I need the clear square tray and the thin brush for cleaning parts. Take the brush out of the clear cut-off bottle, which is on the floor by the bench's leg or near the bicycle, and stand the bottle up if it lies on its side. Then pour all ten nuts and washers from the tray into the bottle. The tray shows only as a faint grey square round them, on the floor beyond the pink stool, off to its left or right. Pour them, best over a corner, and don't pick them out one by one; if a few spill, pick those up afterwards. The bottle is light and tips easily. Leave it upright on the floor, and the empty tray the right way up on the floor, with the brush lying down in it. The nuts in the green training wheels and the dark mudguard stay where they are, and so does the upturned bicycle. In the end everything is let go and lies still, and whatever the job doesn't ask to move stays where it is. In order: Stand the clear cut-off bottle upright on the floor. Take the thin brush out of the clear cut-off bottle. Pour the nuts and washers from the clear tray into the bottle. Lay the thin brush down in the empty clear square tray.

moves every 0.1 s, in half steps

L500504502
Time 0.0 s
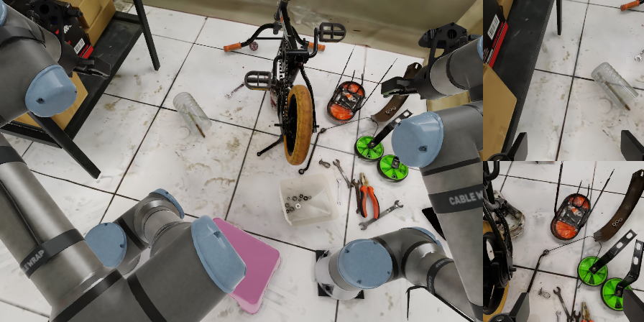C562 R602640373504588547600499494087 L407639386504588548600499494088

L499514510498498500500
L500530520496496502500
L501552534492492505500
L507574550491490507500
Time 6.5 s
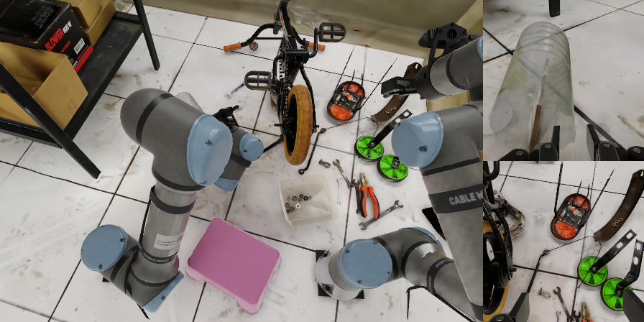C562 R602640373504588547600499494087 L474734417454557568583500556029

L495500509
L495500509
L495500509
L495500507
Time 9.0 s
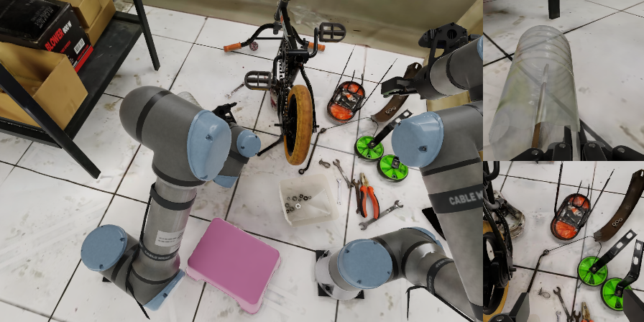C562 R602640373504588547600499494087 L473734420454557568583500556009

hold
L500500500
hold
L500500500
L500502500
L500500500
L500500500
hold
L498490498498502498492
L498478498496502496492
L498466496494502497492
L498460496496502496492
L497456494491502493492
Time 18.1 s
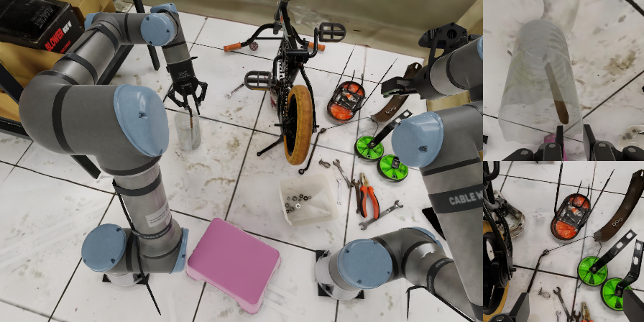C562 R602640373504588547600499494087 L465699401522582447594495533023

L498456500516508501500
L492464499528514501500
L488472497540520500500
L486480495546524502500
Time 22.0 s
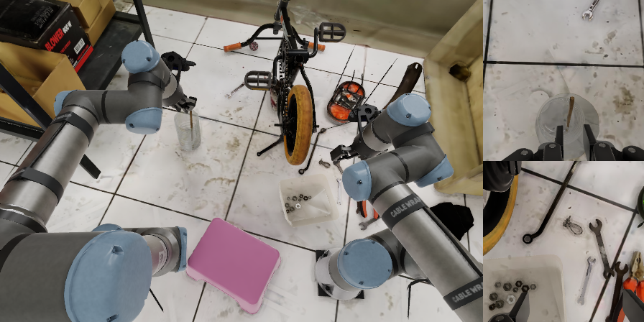C562 R584703356492599511599507513087 L457689398513595529597494475023

R478664390468486505500
R486616419476490504500
R493570448486494503500
R495536472492496501500
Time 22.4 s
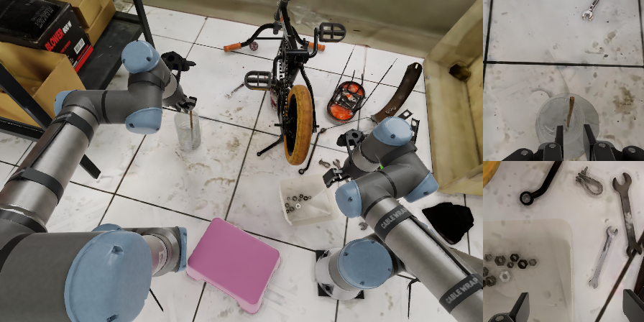C562 R582719345490599500598510517087 L457689398513595529597494475023

R499518486
R499508492
R500504496
hold
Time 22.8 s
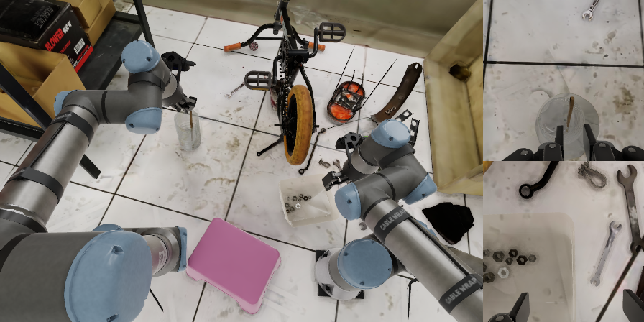C562 R582721344490599498598510518087 L457689398513595529597494475023

hold
hold
hold
R498510500500500500460 L500512504502506498500
R498520500500500500460 L501524506504514496500
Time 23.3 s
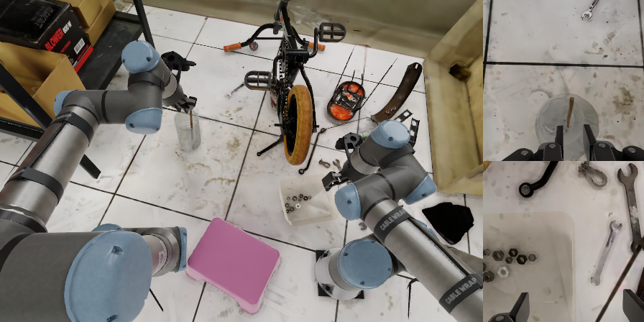C562 R582721343490599498598510518087 L457690399514595529596494474023

R498530498500502500460 L499536508506520495500
R498530498 L499536506504518496500
R498534498500502500460 L501538508504516496500
R498534498500500500470 L503540508502514496500
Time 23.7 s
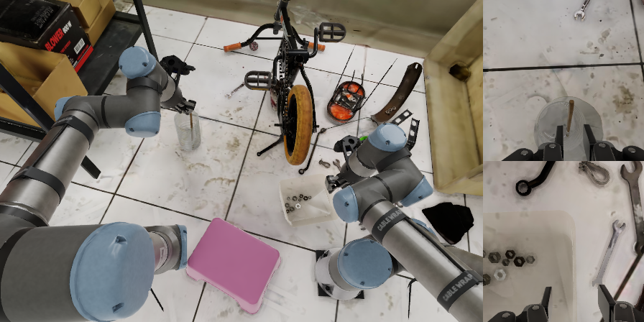C562 R582725343490599498598510518047 L457693400518594530594492467023

R498536498500500500479 L503540508502512498500
R498534498500500500479 L503538508502510498500
R498532498500500500493 L503536508502508498500
R498530498 L505534508
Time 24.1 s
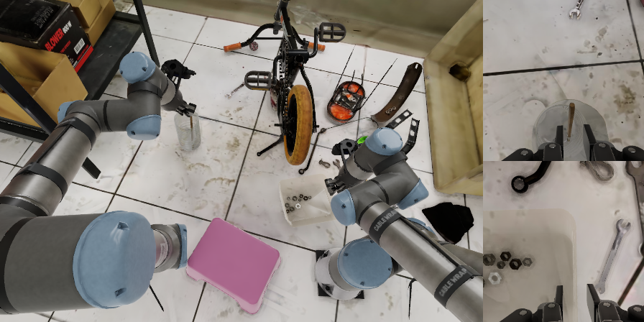C562 R581729343490599498598510518026 L458698401520593530592492463023

R498528498 L505532508
R498524500 L505530508
R498522500 L505528506
R498520500 L505526506
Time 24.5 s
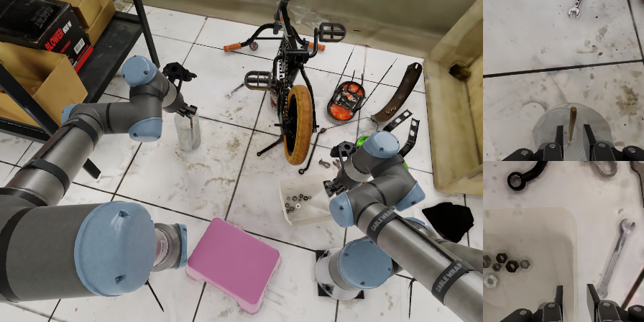C562 R581732343490599498598510518026 L458701402521593530592492462023

R498518500 L504522504
R498516500 L504520504
R498514500 L504518504
R498514500 L502516504
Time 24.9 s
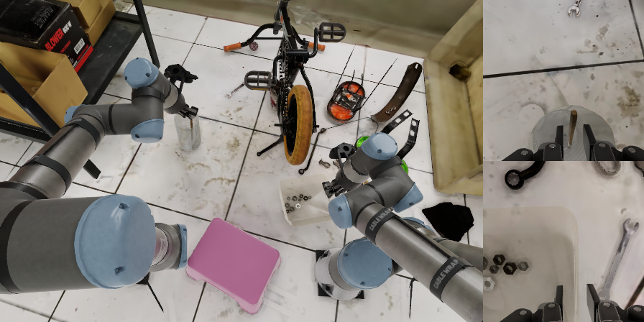C562 R581734343490599498598510518026 L459703402521593530592491462023

R498512500 L502516502
R498512500 L502516502
R498510500 L502514502
R498510502 L502514502
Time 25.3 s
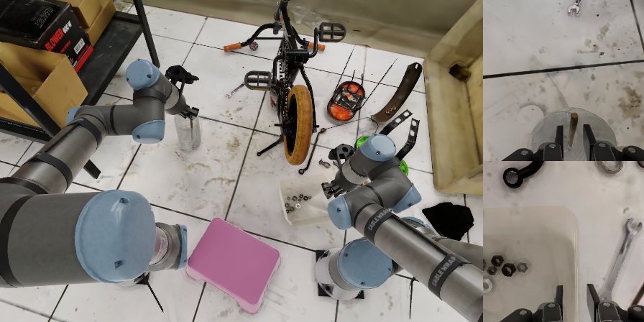C562 R581735343490599498598510518026 L459705403521593530592491462023

R500508502 L502512502
R500508502 L502512500
R500508500 L500510500
R500508500 L500510500
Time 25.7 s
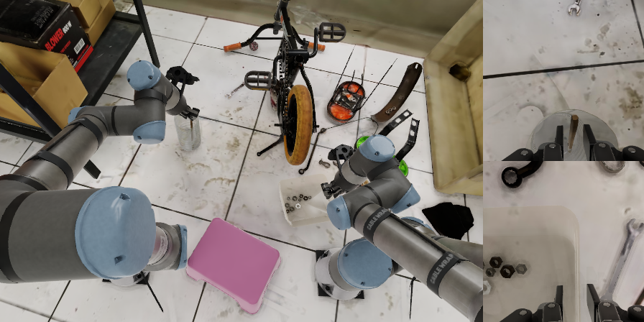C562 R580736343490599498598510518026 L459706403521593530592491461023

R500508500 L500510500
R498506500 L502510500
R498506500 L502510502
R498506500 L502510502
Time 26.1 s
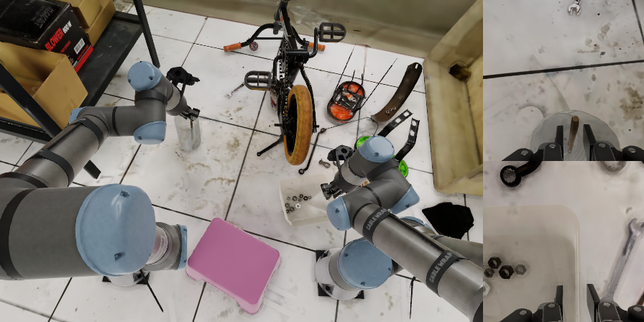C562 R580737343490599498598510518026 L459707404521593530592491461023

R500508502 L502512502
R500506502 L500510500
R500506502 L500508500
L500506498
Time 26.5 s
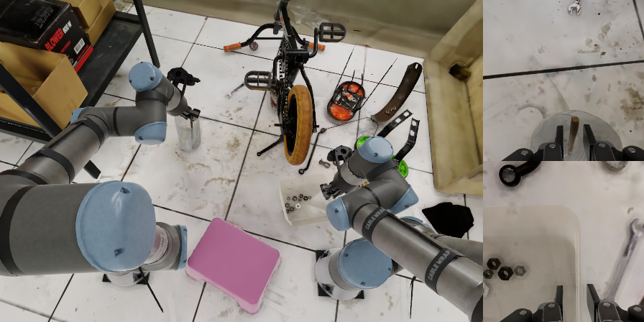C562 R580738343490599498598510518026 L460708404521593530592491462023

L500506498
L500504498
L500504498
hold
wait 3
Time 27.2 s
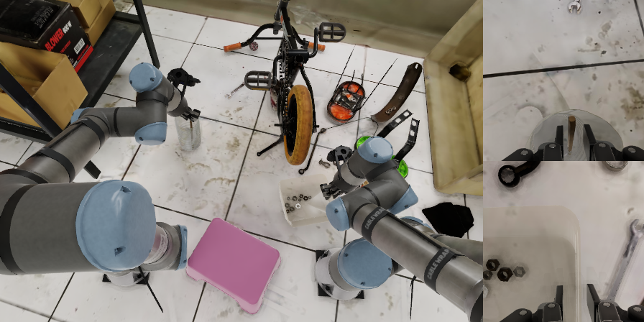C562 R580738343490599498598510518026 L460708404521593530592491462023

hold
hold
R500498500500500500474 L500498500500500500478
R500498500500500500474 L500498500500500500478
R500498500500500500474 L500498500500500500478
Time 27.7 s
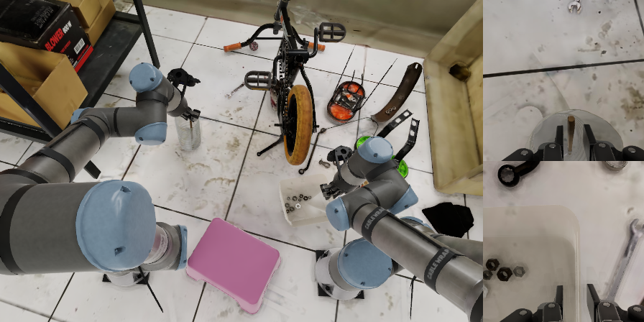C562 R580738343490599498598510518018 L460708404521593529592491462017

hold
R500498500500500500489 L500498500500500500490
R498498500500500500495 L500496502500500500495
R498498500500500500495 L500496502500500500495
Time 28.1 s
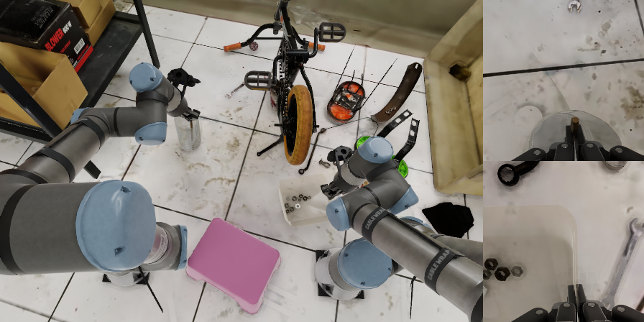C562 R580738343490599498598510518004 L460708403521593529592491462006

R498498500500500500495 L500496502500500500495
R500486498 L500488502
R500476496 L500478500
R499466494 L500470500
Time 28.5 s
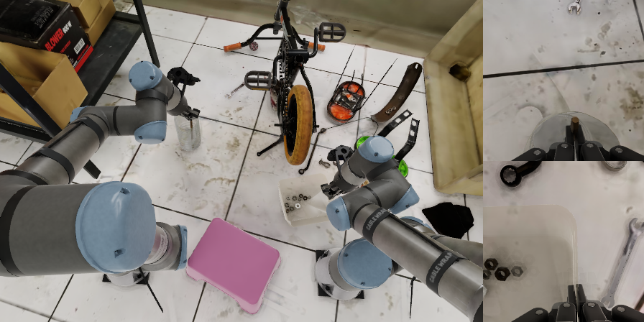C562 R580737342490599498598510518004 L460707404521593529592491462006

R499468494 L500472500
R497464492 L500470500
R497462492502498500495 L500466500
R495458490502496500495 L500462500
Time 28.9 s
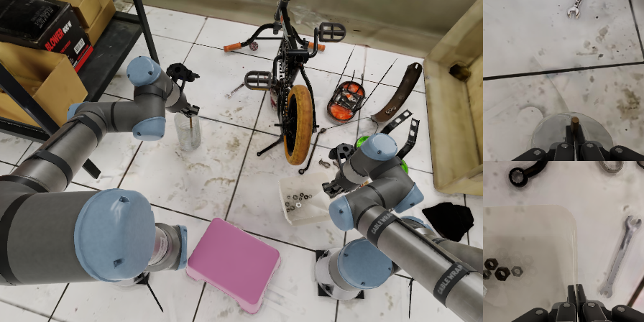C562 R580732342490599498598510518004 L460703404521593529592491462006

R493456491504494500495 L500460500
R493454489504494500495 L500458502
R493454489504494498495 L500456502
R493456491502494498495 L500458502
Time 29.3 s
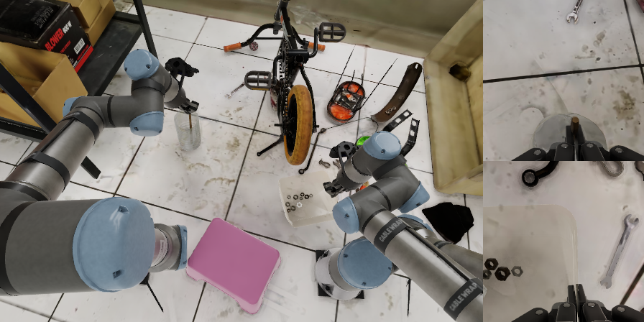C562 R579727340491600499597509520004 L460698404521593529592491462005

R491456491502494498495 L498456502
R489456491504492498495 L498456502
R487454489504490498495 L498456502
R487454489504490498495 L498456502
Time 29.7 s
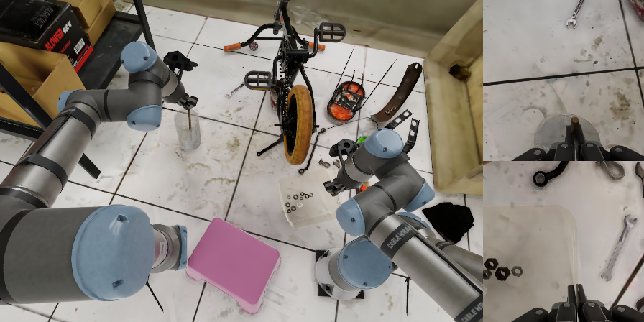C562 R578721339492600500597508524004 L460692404521593529592491462005

R487454489504488498495 L498456502
R487454489506488497495 L498456504
R485454489506488497495 L498456504
R489464491504492498495 L498466504
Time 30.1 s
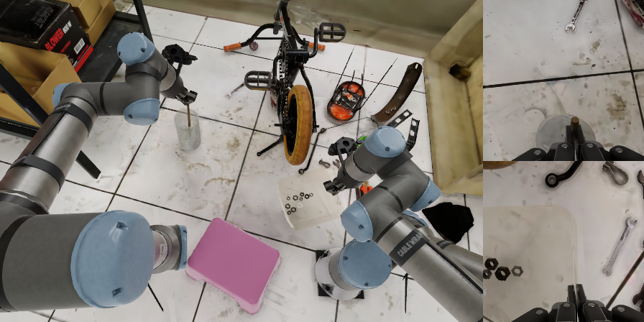C562 R576716338493600502596507528004 L460687404521593529592491462005

R489464493504492498495 L500466502
R489464493504492498495 L500464502
R487462491504490498495 L500462502
R485458491506490497495 L498458504
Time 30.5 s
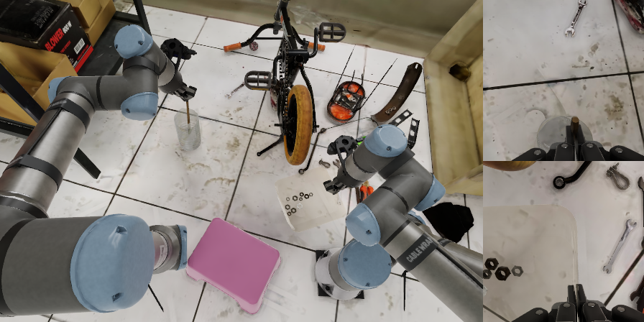C562 R575711337493600503595505532004 L460683405521593529592491462005

R485456489506488497495 L498456504
R485456489506488497495 L498456504
R485454489506488497495 L498456504
R489464493504492498495 L498466502
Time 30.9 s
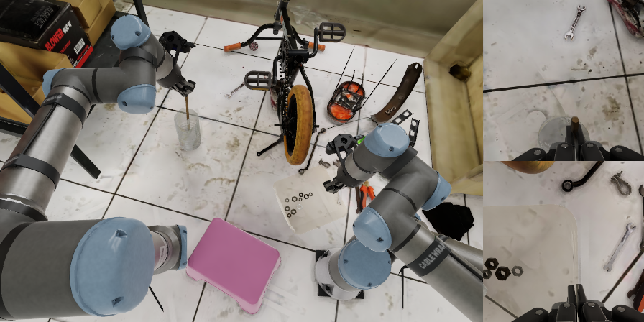C562 R573706336494600505593503537004 L459677405521593529592491462005

R489464493504492498495 L498466502
R489464493504492498495 L498466502
R487462491504490498495 L500462504
R487458491504490498495 L500458504
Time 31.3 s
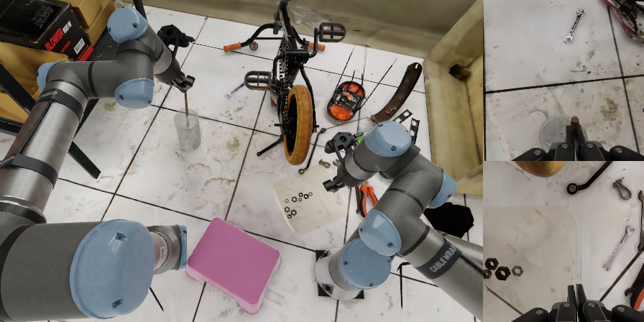C562 R572701335495600507592502540004 L459673405521593529592491462005

R485456489504488496495 L500458504
R485454489506488495495 L500456504
R485454489506488495495 L500456504
R489464493504492498495 L498466504
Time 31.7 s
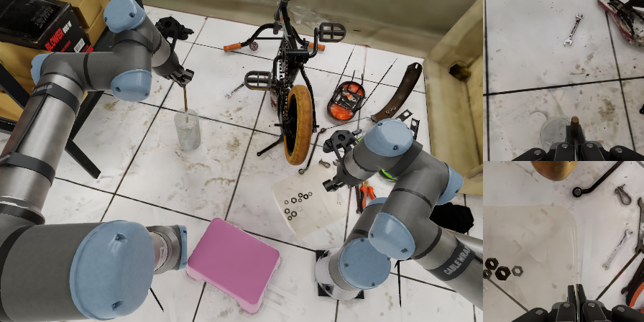C562 R570696334496600508590500544004 L459668406521593529592491462005

R489464493504492498495 L498466502
R489464493504492498495 L498466502
R487462491504490498495 L498464502
R487464493504490498495 L498466504
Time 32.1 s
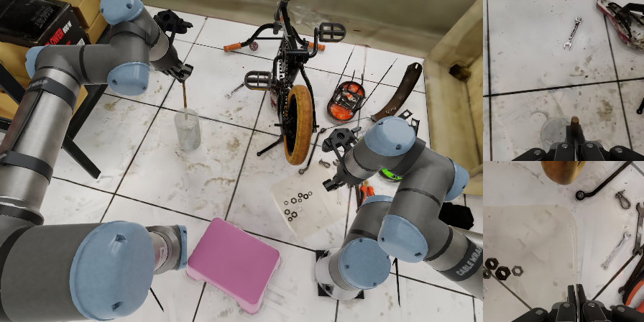C562 R568691333497599510588498547004 L459663406521593529592491462005

R489472495504492498495 L498474504
R494482497 L500484502
R496490498 L500492502
R498496498
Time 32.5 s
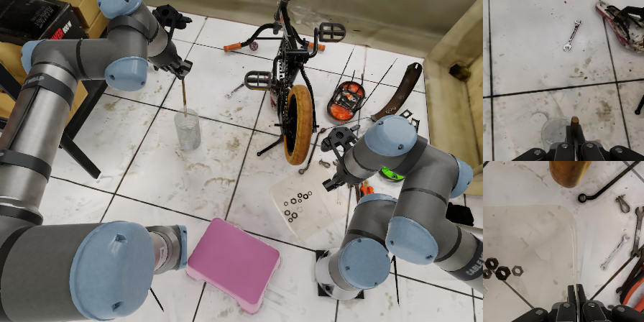C562 R567689332498599511587497550004 L459661406521593529592491462005

hold
hold
hold
hold
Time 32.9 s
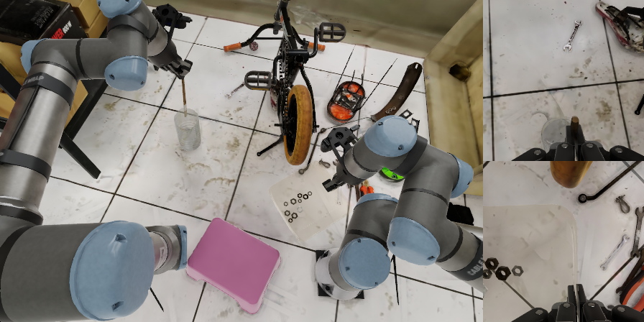C562 R567689332498599511587496550005 L459661407521593529592491462005

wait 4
L478490496502496500496
L422466487508484501496
L350438468514470501496
L292414441520456504496
L263404416525446506496
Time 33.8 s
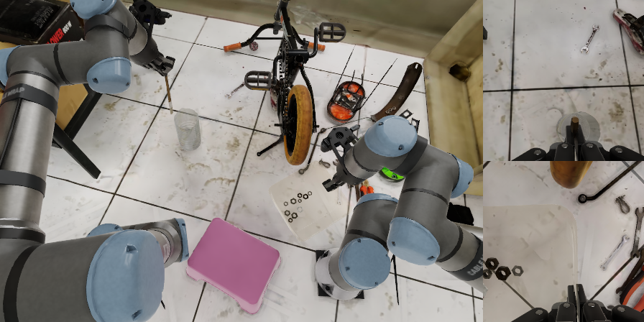C562 R567688332498599511587496550005 L444654404517592536596493471005

L312424425520456504496
L336434417521458506496
L379452429515468507496
L419468447511478505496
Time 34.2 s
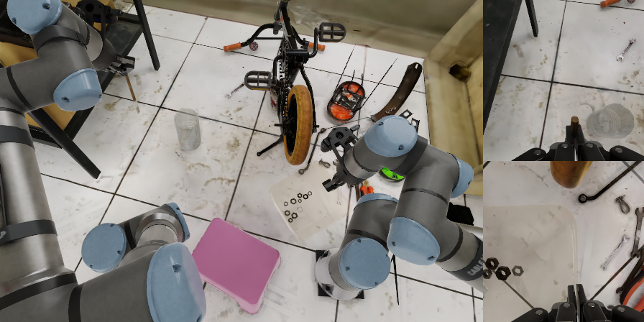C562 R567689332498599511587497550005 L423645395508588546599498489005

L451482466506486503496
L474490480504492502496
L489496489
L495498494
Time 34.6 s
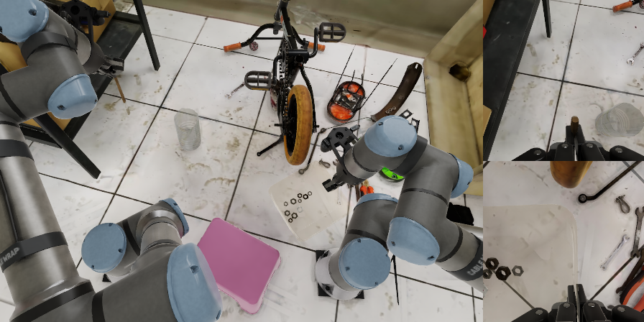C562 R567689332498599511587496550005 L418644392504587548600499493005

hold
hold
R496494504
R483478516502496502495
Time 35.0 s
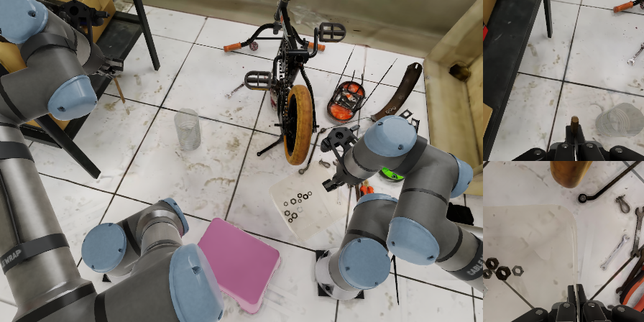C562 R567689332498599511587496550005 L418644391504587549600499494005

R463454532504492502495
R437424554508486503495
R407396579512480503495
R375374606516474502495
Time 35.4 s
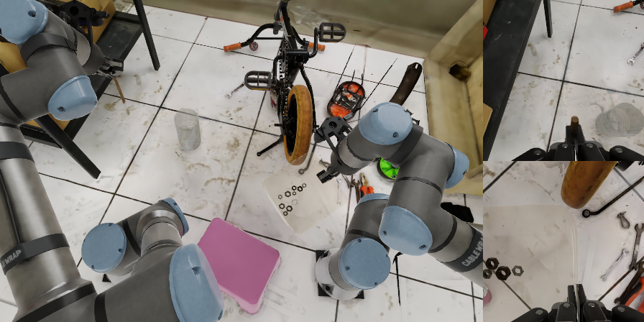C562 R561681338496599514584496554005 L418644391504587548600499494005

R344358633520468502495
R370386611516474501495
R348384631518472500495
R321384651522468500495
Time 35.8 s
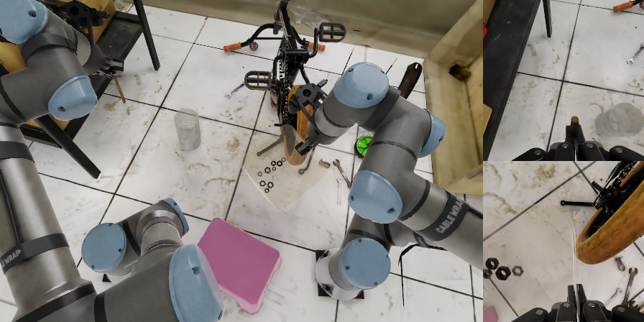C562 R543666352494598520577492564005 L418644391504587548600499493005

R353410626518474500495
R323410653522470498495
R297416676524468498495
R335436646520474498495
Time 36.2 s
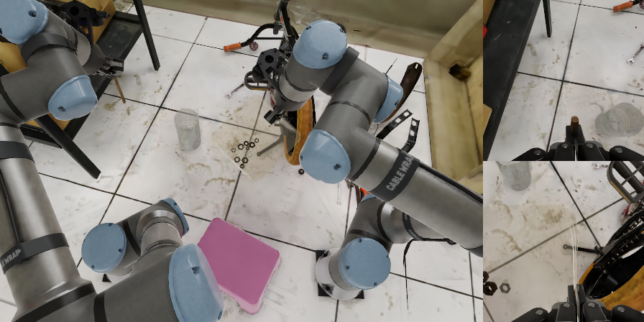C562 R522655370492596528568485572004 L418644391504587548600499493005

R307444671522470496495
R287460691524468494495
R328472655520474494495
R309488674522472494495
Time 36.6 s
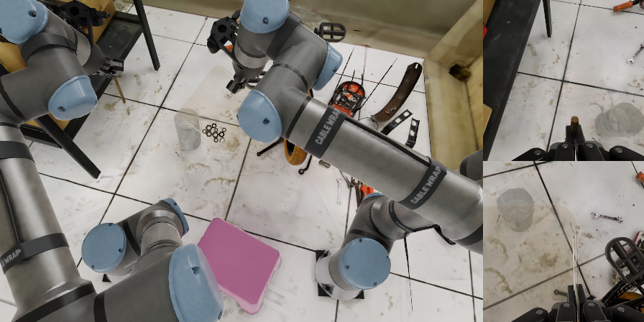C562 R499649390490593535558477578004 L418644391504587548600499493005

R301506687524472494495
R341510651520478494495
R331526664522476494495
R331542666521476492495
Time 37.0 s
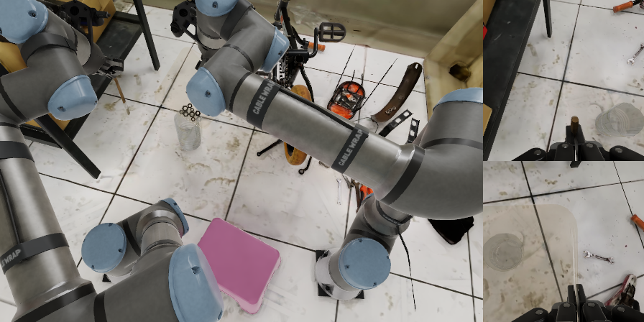C562 R478651410488590541549469581004 L418644391504587548600499493005

R327556673523476490495
R335568670521476490495
R356570652519478490495
R383564625517482492495
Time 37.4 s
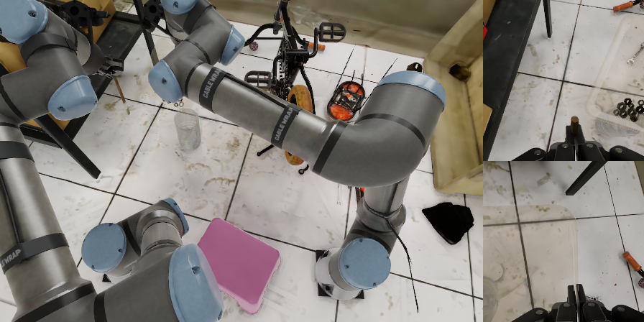C562 R458658430487587548539460583004 L418644391504587548600499493005

R416550592512488495495
R447532559508492497495
R471518535506496497495
R486508519
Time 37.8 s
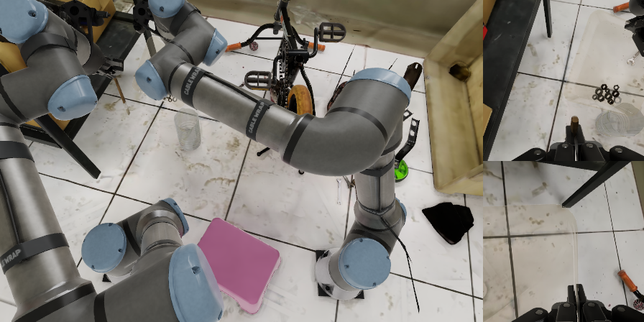C562 R450663438487585551535456583004 L418644391504587548600499493005

R493502511
R497500506
R498498504
hold
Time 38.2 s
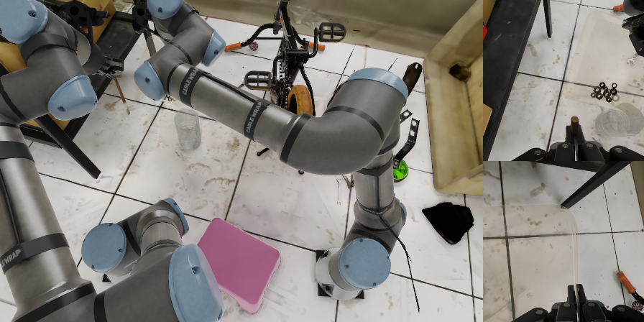C562 R450664439487585551535455582004 L418644391504587548600499493005

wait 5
R502498496502500502495
R501498492504500504495
R504496484513498505495
R506492475521498508495
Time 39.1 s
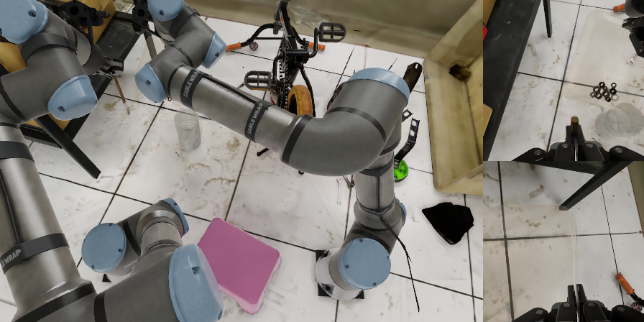C562 R450663439486583553535454581004 L418644391504587548600499493005

R507490469527498510495
R509488465531498511495
R513488463533496513495
R514488460534496515495
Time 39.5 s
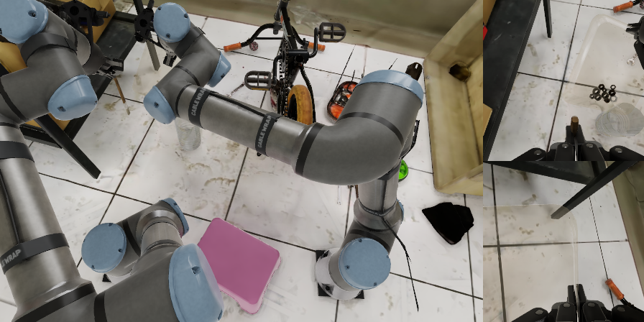C562 R450662435482576563536446576004 L418644391504587548600499493005

R517488462532494517495
R519490462530494519495
R519490464528494519495
R519492464528494521495
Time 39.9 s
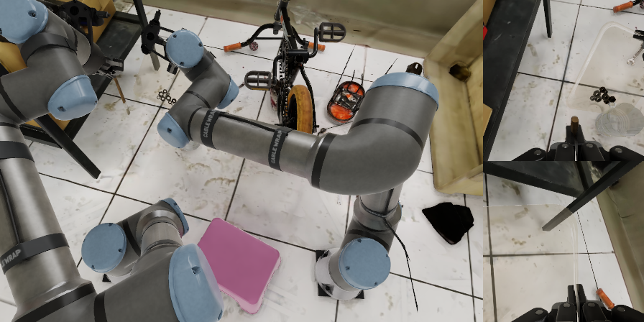C562 R452661431475565571539439569004 L418644391504587548600499493005

R519492468526492520495
R519492470524492520495
R519492472520492518495
R520492474518494518495
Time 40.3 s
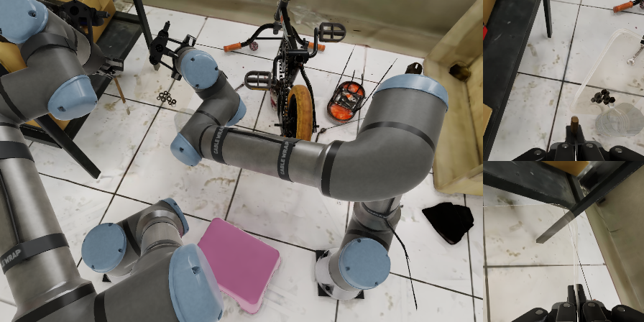C562 R454660427467555577542436564004 L418644391504587548600499493005

R518492476516494517495
R518492478516494517495
R518492478516494517495
R518492478516494517495
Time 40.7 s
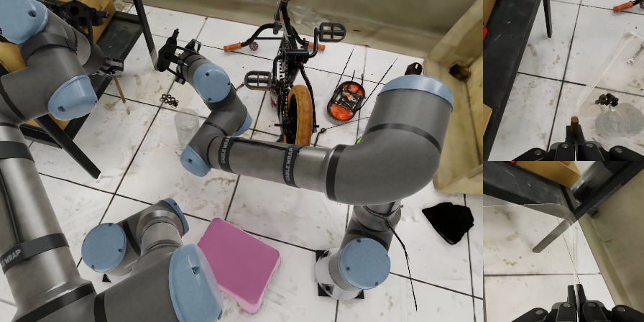C562 R456659425462548579545435561004 L418644391504587548600499493005

R518492478516492517495
R518494480516492517495
R518494480514492517495
R518494480514492517495
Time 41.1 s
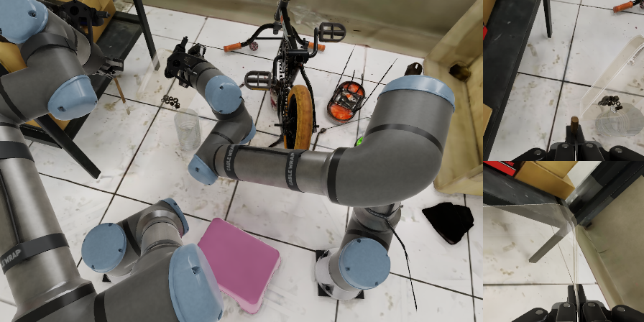C562 R458659422456540581548434558004 L418644391504587548600499493005

R518496480513494515495
R520496480513494515495
R520496480515494515495
R518498478515494515495
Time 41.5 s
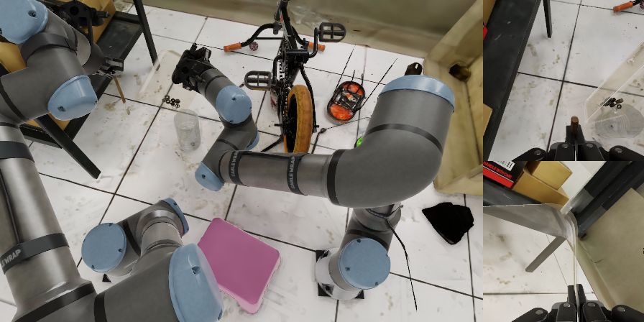C562 R460658420452532582551434556004 L418644391504587548600499493005

R518500478515494515495
R518502478515494515495
R518502478515494515495
R518504478515494515495
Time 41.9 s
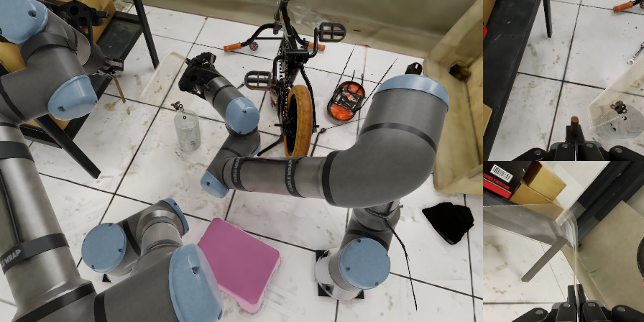C562 R463657418448523582554434552004 L418644391504587548600499493005

R518504476515494515495
R518504476515494515495
R518504476517496514495
R518504476517496512495
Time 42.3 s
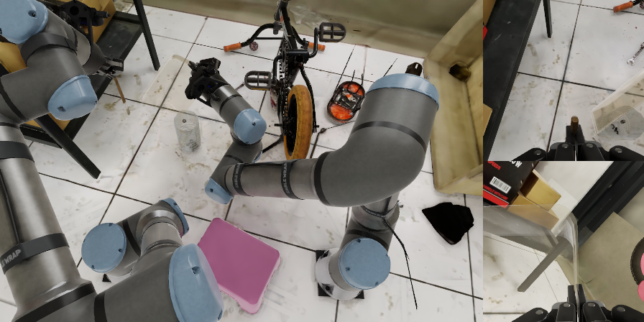C562 R465657415445514582557434549004 L418644391504587548600499493005

R518504476517496512495
R518504474517496512495
R516494478515496511495
R514484479513496511495
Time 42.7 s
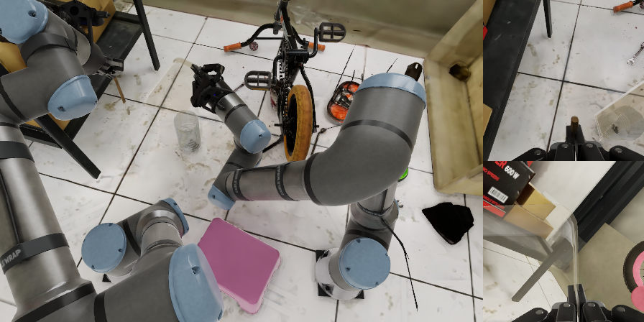C562 R467657412443505582560434545004 L418644391504587548600499493005

R511472485509498505495
R507464489
R503458494500498500495
R504464496
